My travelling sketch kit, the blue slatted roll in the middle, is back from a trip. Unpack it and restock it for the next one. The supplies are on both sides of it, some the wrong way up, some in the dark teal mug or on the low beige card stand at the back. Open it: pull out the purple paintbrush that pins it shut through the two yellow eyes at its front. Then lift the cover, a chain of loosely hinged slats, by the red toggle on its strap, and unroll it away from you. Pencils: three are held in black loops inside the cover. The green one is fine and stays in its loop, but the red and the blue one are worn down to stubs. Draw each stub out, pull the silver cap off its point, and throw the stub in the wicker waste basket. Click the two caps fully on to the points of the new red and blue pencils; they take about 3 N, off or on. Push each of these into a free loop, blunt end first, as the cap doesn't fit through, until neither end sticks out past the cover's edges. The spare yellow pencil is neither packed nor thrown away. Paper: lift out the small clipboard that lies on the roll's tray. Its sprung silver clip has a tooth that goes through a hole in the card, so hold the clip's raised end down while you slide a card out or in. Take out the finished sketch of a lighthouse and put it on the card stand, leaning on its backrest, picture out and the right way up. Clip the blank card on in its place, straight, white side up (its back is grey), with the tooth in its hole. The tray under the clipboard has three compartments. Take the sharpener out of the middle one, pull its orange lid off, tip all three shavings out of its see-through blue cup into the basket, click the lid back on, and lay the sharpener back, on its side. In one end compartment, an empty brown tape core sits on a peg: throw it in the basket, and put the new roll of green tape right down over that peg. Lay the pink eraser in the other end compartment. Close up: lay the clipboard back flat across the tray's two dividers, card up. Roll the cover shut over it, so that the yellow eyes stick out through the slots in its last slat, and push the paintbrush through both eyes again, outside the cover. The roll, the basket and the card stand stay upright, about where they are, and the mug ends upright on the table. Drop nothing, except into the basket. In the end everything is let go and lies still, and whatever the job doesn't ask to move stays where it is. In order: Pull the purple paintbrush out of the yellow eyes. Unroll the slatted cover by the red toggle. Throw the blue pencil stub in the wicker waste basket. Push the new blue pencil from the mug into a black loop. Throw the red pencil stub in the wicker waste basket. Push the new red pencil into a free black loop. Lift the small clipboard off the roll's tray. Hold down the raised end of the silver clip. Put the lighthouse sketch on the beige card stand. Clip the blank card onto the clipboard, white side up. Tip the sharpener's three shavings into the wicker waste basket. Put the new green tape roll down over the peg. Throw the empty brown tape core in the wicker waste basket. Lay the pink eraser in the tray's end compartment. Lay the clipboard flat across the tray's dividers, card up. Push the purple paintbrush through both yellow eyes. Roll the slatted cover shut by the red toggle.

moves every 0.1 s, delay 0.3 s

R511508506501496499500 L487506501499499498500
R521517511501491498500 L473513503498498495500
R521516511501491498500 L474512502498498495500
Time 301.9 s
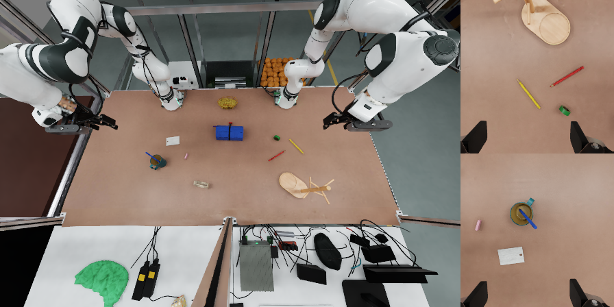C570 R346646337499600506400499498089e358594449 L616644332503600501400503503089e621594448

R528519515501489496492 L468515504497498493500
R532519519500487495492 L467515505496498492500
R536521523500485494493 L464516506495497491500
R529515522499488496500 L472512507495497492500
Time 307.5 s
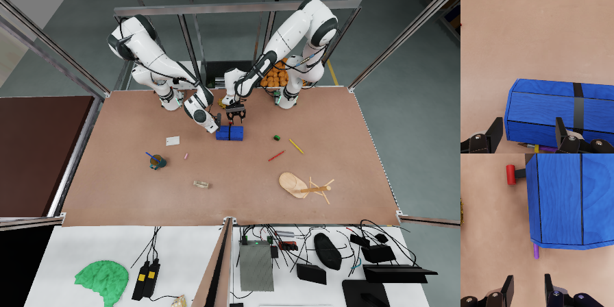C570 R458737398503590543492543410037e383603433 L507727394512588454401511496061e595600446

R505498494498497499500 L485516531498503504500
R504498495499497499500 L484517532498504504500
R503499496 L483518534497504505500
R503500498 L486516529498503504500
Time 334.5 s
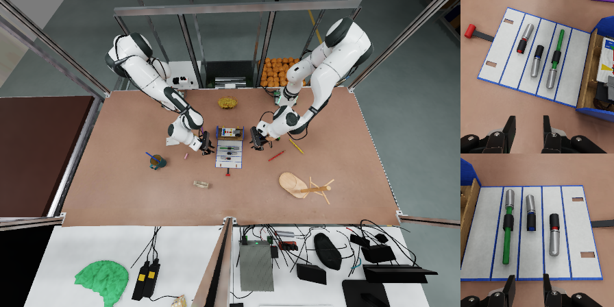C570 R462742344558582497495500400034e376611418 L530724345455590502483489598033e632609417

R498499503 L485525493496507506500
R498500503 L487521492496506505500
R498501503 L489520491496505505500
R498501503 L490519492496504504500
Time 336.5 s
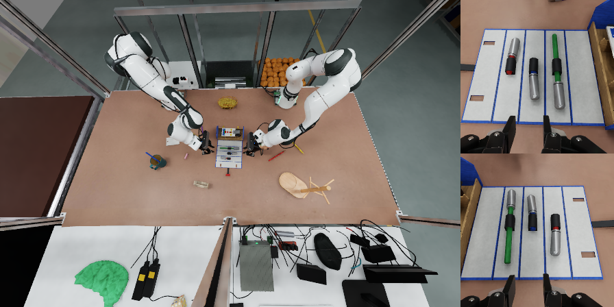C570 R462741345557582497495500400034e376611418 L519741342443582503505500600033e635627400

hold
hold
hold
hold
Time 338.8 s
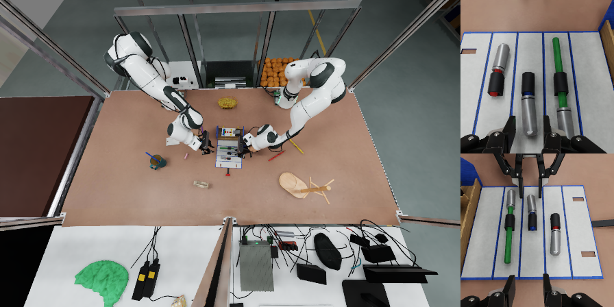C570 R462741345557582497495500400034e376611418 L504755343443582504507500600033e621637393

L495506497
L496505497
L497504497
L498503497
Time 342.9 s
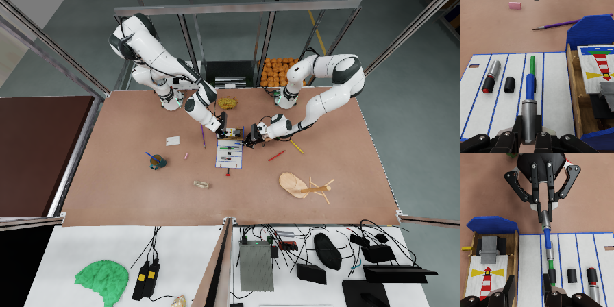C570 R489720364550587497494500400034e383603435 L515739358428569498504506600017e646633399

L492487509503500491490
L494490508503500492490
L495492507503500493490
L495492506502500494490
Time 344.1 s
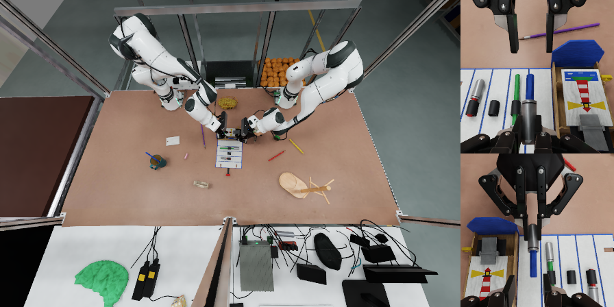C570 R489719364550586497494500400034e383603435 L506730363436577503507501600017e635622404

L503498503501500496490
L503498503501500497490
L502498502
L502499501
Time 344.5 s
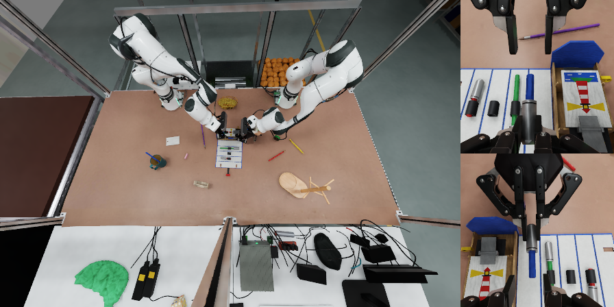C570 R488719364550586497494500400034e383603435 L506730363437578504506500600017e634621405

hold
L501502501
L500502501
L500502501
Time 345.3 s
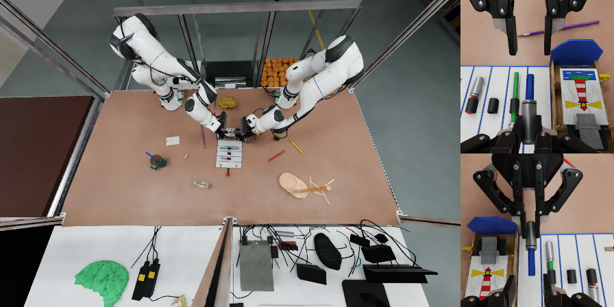C570 R488719364550586497494500400034e383603435 L506729363439579503506500600017e632618407

hold
hold
hold
hold
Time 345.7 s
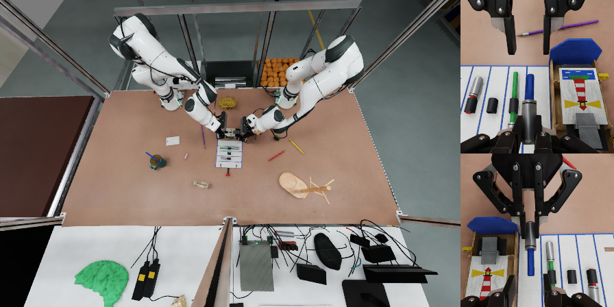C570 R488719364550586497494500400034e383603435 L506729364439579504506500600017e632618407

hold
hold
L498498499
L499498499
L499498498
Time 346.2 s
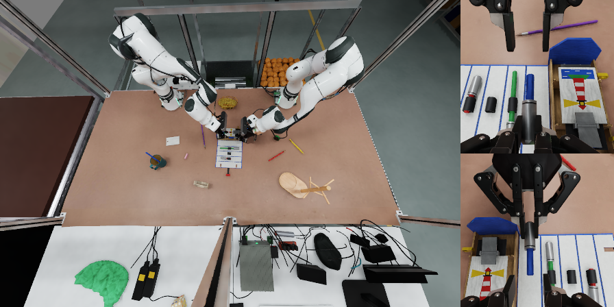C570 R488719364550586497494500400034e383603435 L507730364439579505506499600017e633619406

R507508498 L499498499
R514515495 L499498499
R517518494
R520523494
R522526493
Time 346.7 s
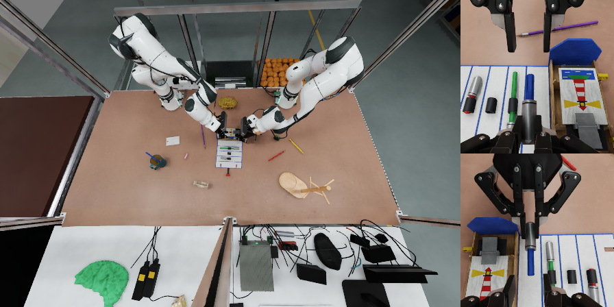C570 R489719364550586497494500400034e383603435 L506730364438579504506499600017e633619406

R523526491
R523524489
R521520488
R521518488
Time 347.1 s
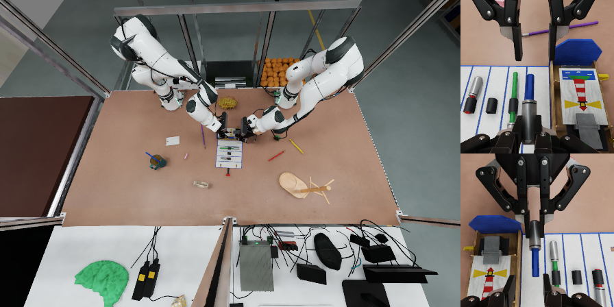C570 R490723366550587499495501400034e384604433 L506730364438579504506500600017e633619406

R520517489
R520516489
R518516491
R517516492
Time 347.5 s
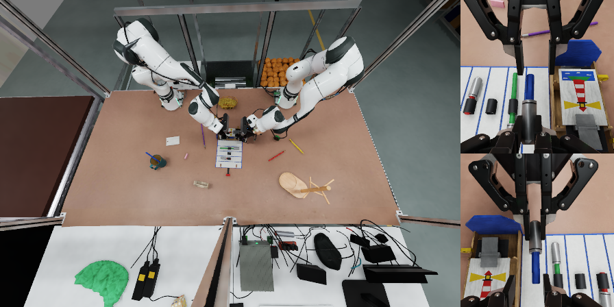C570 R492726366550587499495502400034e386606431 L506729364438578504506500600017e633619406

R515515491
R515513491
R514512490
R514511490
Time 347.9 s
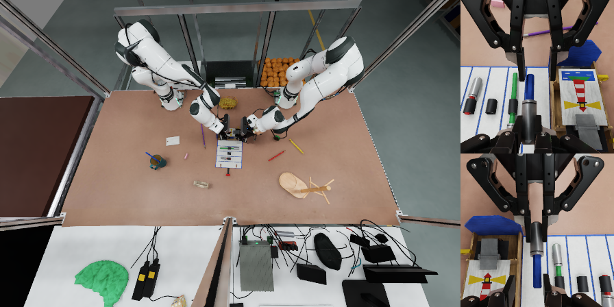C570 R493728366550587499495502400034e387607430 L506729364438578504506500600017e633619406

R514510490498501500466
R514510490498501500466
R513511492500501500468
R510511496501501500484
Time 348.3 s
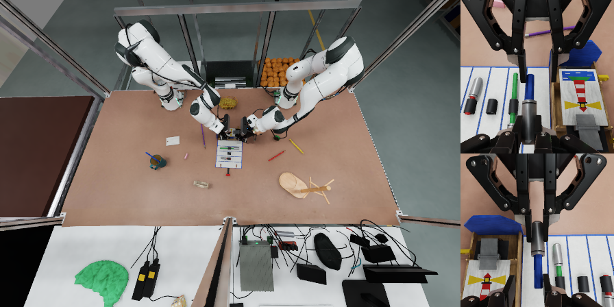C570 R493728366550587498495501400032e387607429 L506729364438578504506500600017e633619406

R507509500502500501491
R504507502501500501491 L496498501
R501506503501500501491 L494496502
R500505504 L493495503
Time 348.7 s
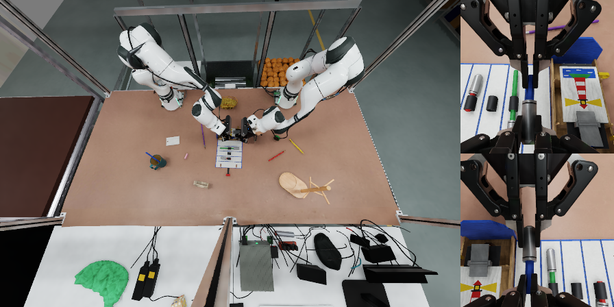C570 R496729363550586497495499400009e389609428 L508730363439579504506499600017e633619406

R500504504 L492495503
R500504504 L492495503
R500504504 L493495503
R499504504 L493495503
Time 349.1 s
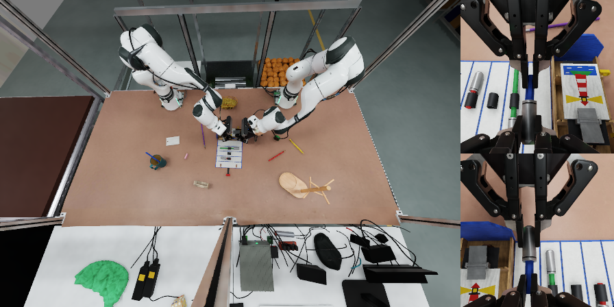C570 R496730363550587497494499400009e389609427 L508731363439579504506499600017e633619406

R500504504 L493495503
R500504504 L493495503
R500504504 L493495503
R500504504 L493495503
R500504504 L493495503
R500504504 L493495503
R500504504 L493495503
R500504504 L493495503
R500504504 L493495503
R500504504 L493495503
R500504504 L493495503
R500504504 L493495503
R496504504 L493495503
R492504504 L493495503
R479502507 L493495503
R466499509500500500491 L493495503
R455502519501500502491 L493495502
R445505528501501504491 L494496501
R449507526500501505491 L498498499
R453510537500501507491 L503500495
R458513547501501509491 L508502491501497499490
R461515559502502511491 L511503489501497499490
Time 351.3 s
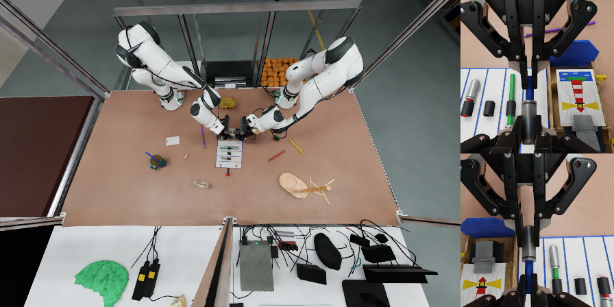C570 R492728366551586497493500400009e387607429 L504729366438578505509500600017e632619406

R463515557503501511491 L512504487500497499490
R463516567504501513491 L513503482500496499490
R463515559504499511491 L514502476499495499490
R463515569505499512491 L514501471499494499490
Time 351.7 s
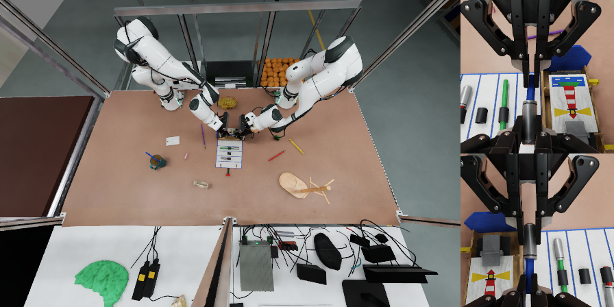C570 R490728371548587493488498401009e386605433 L503729370438578507510499599017e631619406

R464515563505497511491 L515501467498494499490
R464516574506497513491 L516500463498493499490
R465516570506496512491 L517500459498493500490
R466516566506496511491 L518500456498492500490
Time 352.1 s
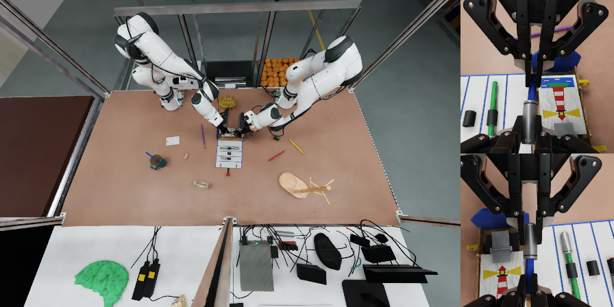C570 R489729376545589490485497401009e387603437 L502729374439579509513498599017e631619406

R467515562507495510491 L519499452497491500490
R468515560507495510491 L520499449497491500490
R468517574507496511491 L520499448497491499490
R468517574506496511491 L521499448497491499490
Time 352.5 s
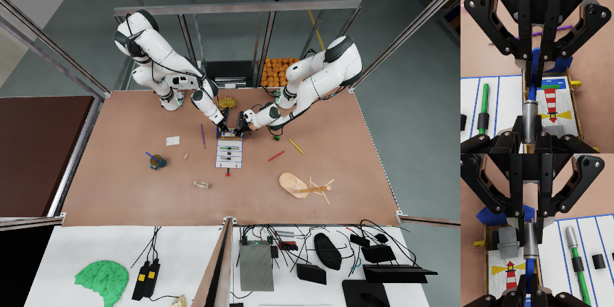C570 R489729379543590489483496402009e387602440 L501730377439578511514497599017e631619406

R467516573506495510491 L520498447496491500490
R467515569507494510491 L520498444496490500490
R468515566507493510491 L521497441495489500490
R468515564507493510491 L521497440495489500490
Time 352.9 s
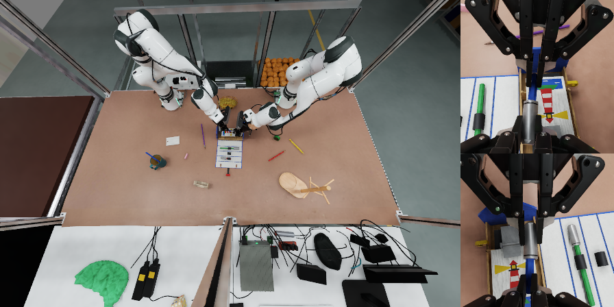C570 R489729381542590488481496402009e387602440 L501730378440579513515496599017e631619406

R469515564507494510491 L522498439495489500490
R469515564507494510491 L522498439495489500490
R469515564507493510491 L522498439495489500490
R469515564507493510491 L522498439495489500490
R469515564507493510491 L522498439495489500490
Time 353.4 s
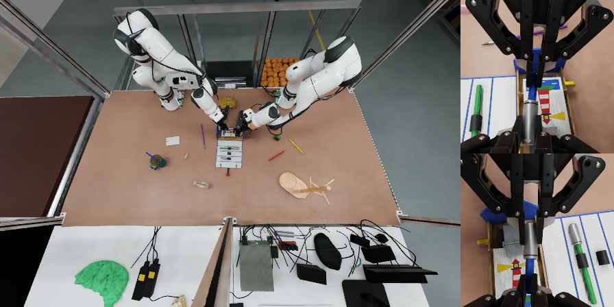C570 R488729381542590488481496402009e387602441 L501730379439579513516496599017e631619406

R469515564507493510491 L522498439495489500490
R469515564507493510491 L522497439495489500490
R469515564507493510491 L522498439495489500490
R500500500500500500491 L522498439495489500490
L522498439495489500490
R500501503 L522499443496490500490
R499505516503498502491 L521503455497492498490
R497507524503497502491 L518505462497493498490
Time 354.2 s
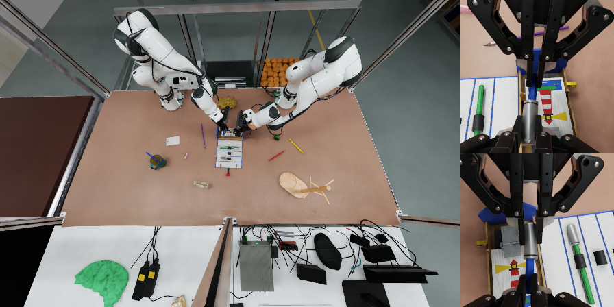C570 R489728377543589485479494402009e387602441 L501729375438578510513497599017e631619406

R495507526503497503491 L517505465497494498490
R495507527503497503491 L516505465497494498490
R495507527504497503491 L516505465497494498490
R495507527504498503491 L512504474498495499490e500499501
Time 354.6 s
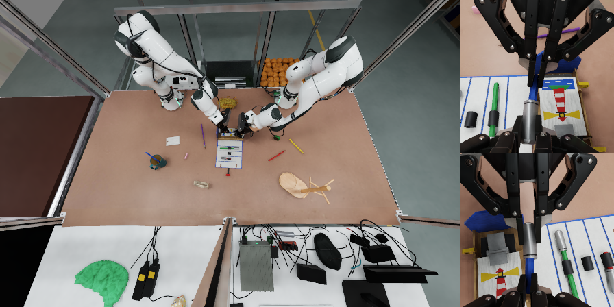C570 R490727375544589484478493403009e388603439 L502728372438578509511498599017e632619406

R495507527504498503491 L504502491499498499490e500499500
R495507527504498503491 L500500500500500500490e500500500
R495507527504498503491 Le500500500
R495506525504498502491
R495505524503498502491 L500499496
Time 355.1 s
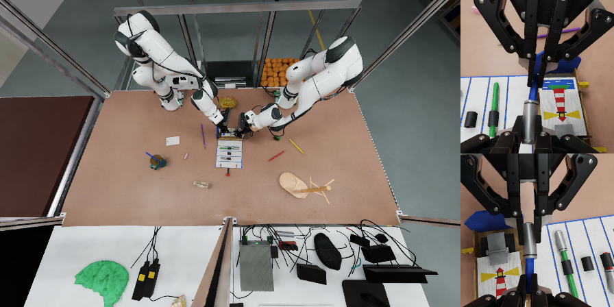C570 R490728375543589484479493403009e388603439 L502728373438578509512498599017e632619406

R494505522503498502491 L500498495
R494505522503498502491 L500498495
R494505522503498502491 L500498494
R494505522503498502491 L500498494
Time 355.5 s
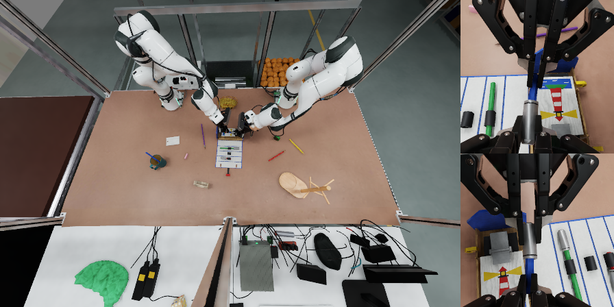C570 R490728376543589485479493402009e388603439 L502729374438578510512497599017e632619406

R494505522503498502491 L500498494
R494505522503498502491 L500498494
R494505522503498502491 L500498494
R494505522503498502491 L500498494
R494505522503498502491 L500498494
R494505522503498502491 L500498494
R494505522503498502491 L500498494
R500500500500500500491 L500498494
L500498494
L500498494
L500499496
R500502504 L500500497
R500502504
R500502504
R499502504501498500491
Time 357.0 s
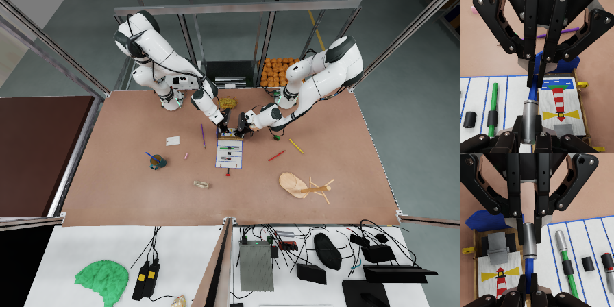C570 R490728375543589484479493402009e387603439 L502728373438578509512498599017e633619406

R497502504501496500491
R496502504501494500491
R494502504501493500491
R492502505501494501491
R489503506501495501491
R484502509501496501491 L501502501
R479501512501496501491 L501503502
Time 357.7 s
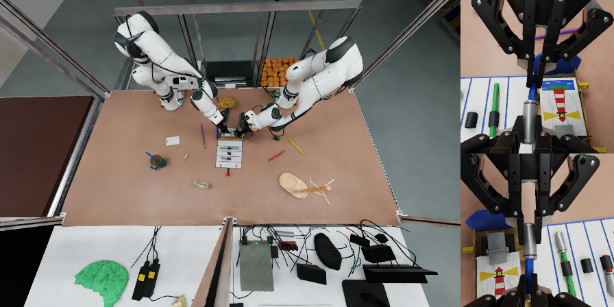C570 R490727374544588485482492402009e387603438 L502728372437578509511498599017e633619406

R474501512501497501491 L501503502
R470502512501497502491 L502503501
R467502511500497503491 L503503500
R465502511500498503491 L503503499
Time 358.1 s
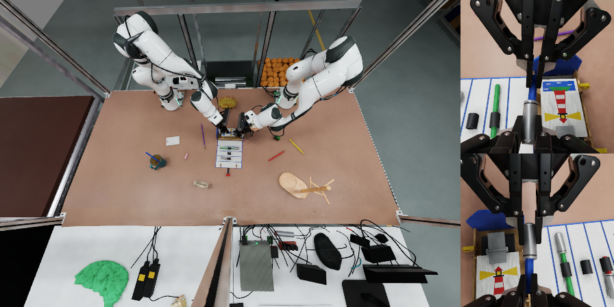C570 R489727374546588486483493402009e386603437 L502727372437577509512498599017e632619406

R463502511500498503491 L504503499
R460502511499498504491 L504504499
R458502510499498504491 L504504499
R457502510499498505491 L504503499
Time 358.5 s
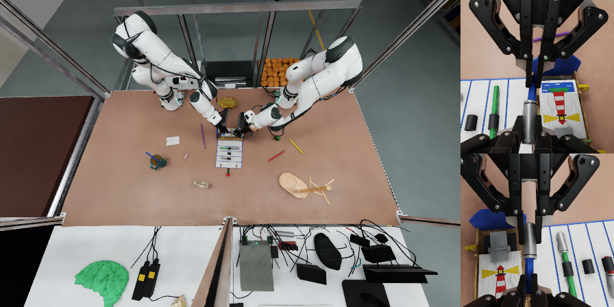C570 R488727374547587487483495402009e385602437 L501727373437577509512498599017e632619406

R461500511499498504491 L503502500
R466498511499498504491
R471497511499498504491 L499499503
R474496510499498504491 L499499504
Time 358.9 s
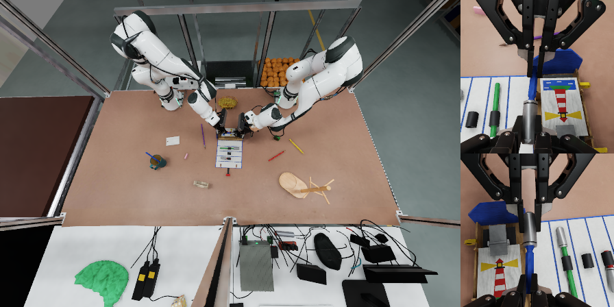C570 R485728374547587488484495401009e384602437 L502728371438578508511498599017e632619406

R475495510499498503491 L498499504
R475495510499498503491 L498499504
R477495510499498503491 L498499504
R482494508499498503491 L499499504
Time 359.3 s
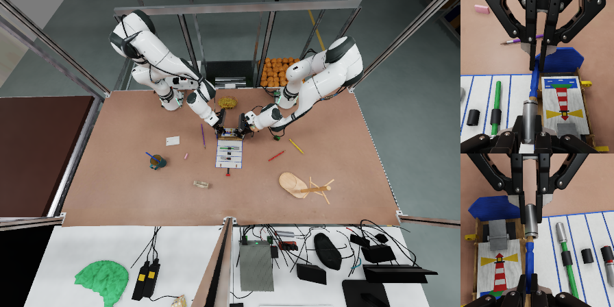C570 R483729375546588488483495401009e383601438 L503729371438578508510498599017e632619406

R489493504 L499499503
R497489496 L500501503
R502489492 L501502503
R504493492 L502502503
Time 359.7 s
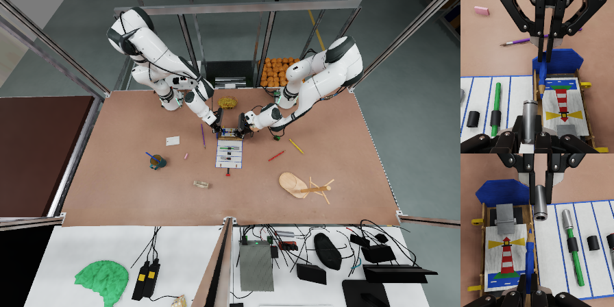C570 R477730379543590490486495401009e381600441 L502728372437578508511498599017e632619406

R504497494 L502502503
R504500496 L502502502
R505501497 L502502503
R505501497 L502502503
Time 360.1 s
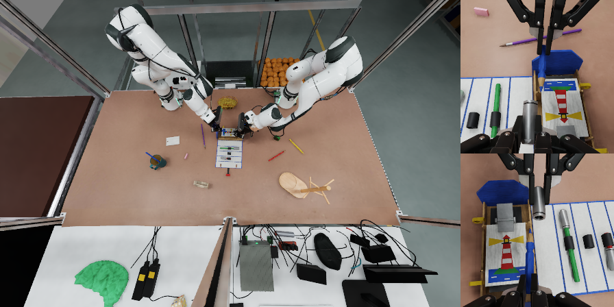C570 R476727378544589488486493401009e380599444 L502728372437578508511498599017e632619406

R505501497 L502502502
R505501498 L501502502
R504502498
R503503499
R503504499
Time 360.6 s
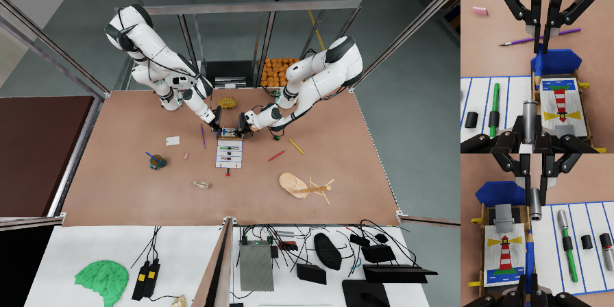C570 R477727377544589487486493401009e380599444 L502728372438578509511498599017e632619406

R502504499
R502504499
R502503499
R501502499
hold
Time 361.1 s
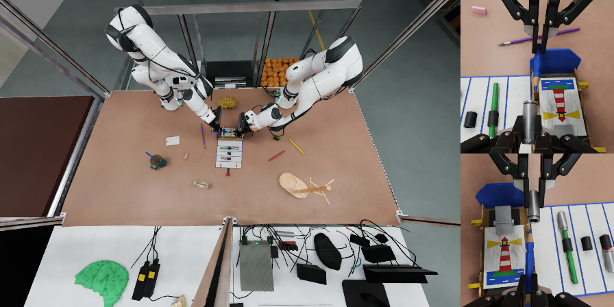C570 R477727377544589488486494401009e380599443 L502728372438578509511498599017e632619406

hold
hold
hold
R503501514500501501491 L503501493500498500490
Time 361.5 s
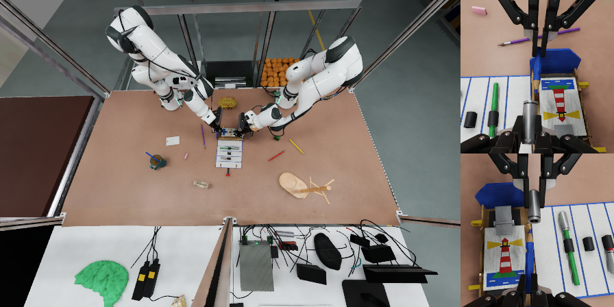C570 R478728377544589489486494401009e381599442 L502728372438578509511498599017e633619406

R507502529501502503491 L505502487499497500490
R506502529501502503491 L505502487
R506504538501503504491 L504501485499497500490
R503505542501504505491 L503500484498497501490
R502505547501505506491 L502499483498496501490
R498502538500504504491 L500498485498497501490
R497500540500504504491 L500498484498497501490
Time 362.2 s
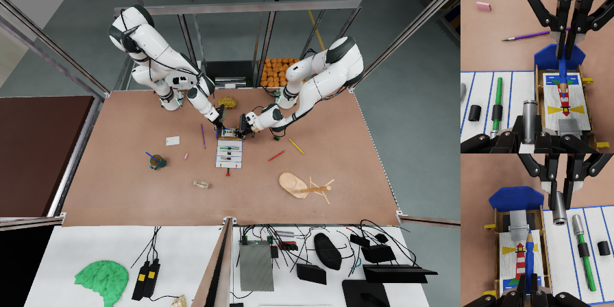C570 R483729386542590491486497401009e383599444 L505729370438578508509497600017e633619406

R495499541499504504491 L500498483498496501490
R494498545499505505491 L501499481498496501490
R492496538499505504491 L500499483498496501490
R490495540499505504491 L499498487498497501490
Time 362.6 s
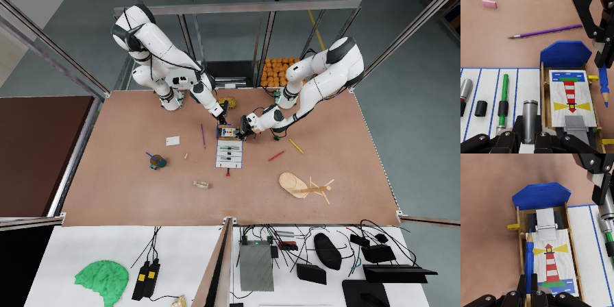C570 R486732398538592493484499401009e385599446 L506730367438578506507498600017e634620406

R488495541498505503491 L497497490
R487496547498506503491 L496497492
R487495538498505503491 L496497493
R486495540498505502491 L496497493
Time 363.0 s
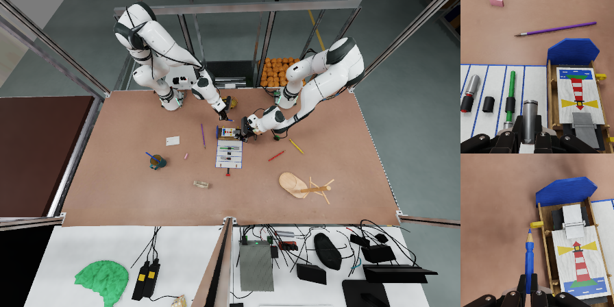C570 R488734409535593493482499402009e386599449 L507730365438578505505499600017e634620406

R485494540498505502491 L496498494
R484496546498506502491 L497499496
R484495537498505502491 L497500498
R482495538498505501491 L498500500
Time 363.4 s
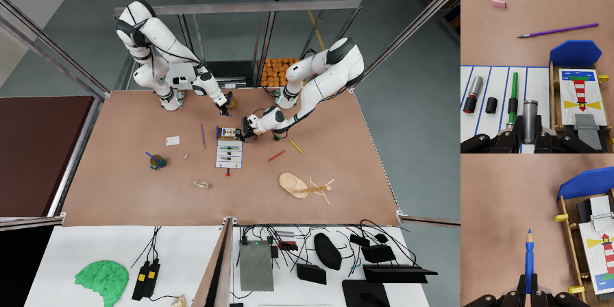C570 R489735421533594493479500402009e386598452 L507729363437578503505500600017e634620406

R480495539498505501491
R478496544498506501491
R479495535498505501491
R478494537498505500491
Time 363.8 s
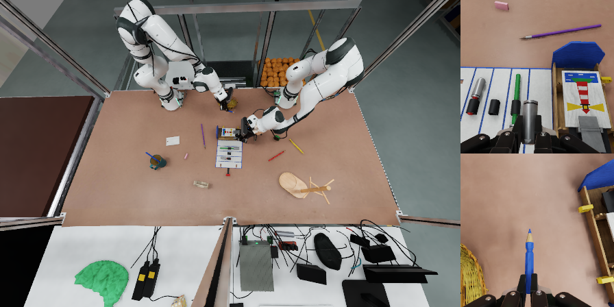C570 R488736433531595492476500403009e386598456 L506729363437577503505500600017e633620406

R477494538498505500491
R475495544499505500491
R477495536498504500491
R476497537498504500491
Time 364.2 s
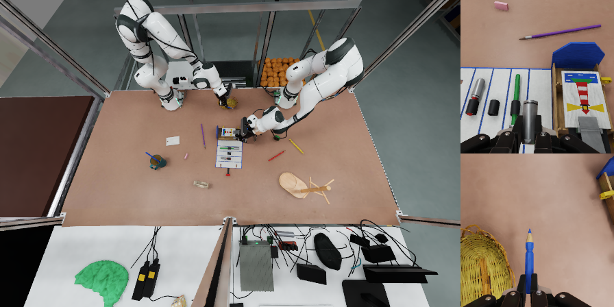C570 R486737444529595492473500404009e385597458 L506729363437577503504500600017e633620406

R476499537498505499491
R476500535498505499491
R479509526498505499491
R482517516498503499491
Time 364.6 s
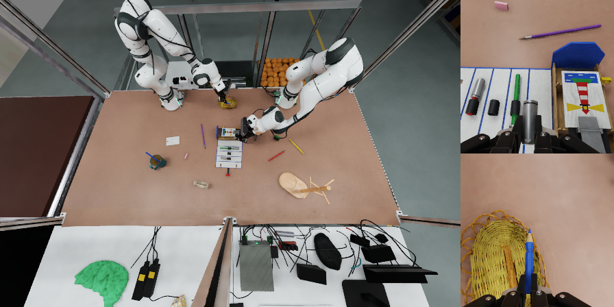C570 R483739455529596492471501404009e385597461 L506729363437577503504500600017e633620405

R485514507499503499525
R489512505500502500525
R492508506501502500525
R494504507501501499513
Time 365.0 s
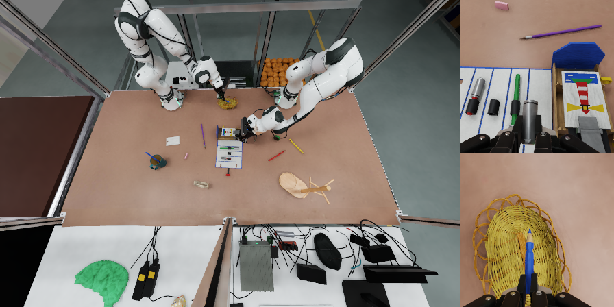C570 R480742461529595489468499405009e385597461 L506729363437577503504500600017e633620406

R496502507
R496501507
R496502506
R495502505
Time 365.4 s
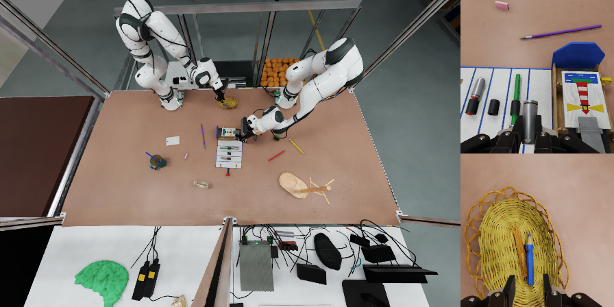C570 R479743461529595489468499405034e386597460 L506729363437577503504500600017e633620406

R495502503
R496501501
R498500499
R498484498
